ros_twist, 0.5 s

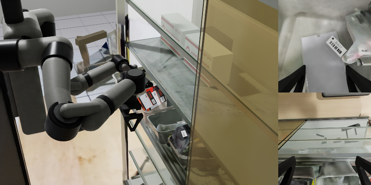R 306 -194 138, 0 -3 -100, 4 100 -3, 89. L 523 164 16, 62 14 -77, 21 -98 0, 61. Camera -1 -1148 892, 29 80 -53, 94 -34 0

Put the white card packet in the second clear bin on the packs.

right_twist: {linear: {x: 0.000, y: 0.000, z: 0.000}, angular: {x: 0.00, y: 0.00, z: 0.00}}
right_gripper: {position: 0.089}
left_twist: {linear: {x: -0.014, y: 0.042, z: 0.021}, angular: {x: 0.00, y: 0.00, z: 0.00}}
left_gripper: {position: 0.021}
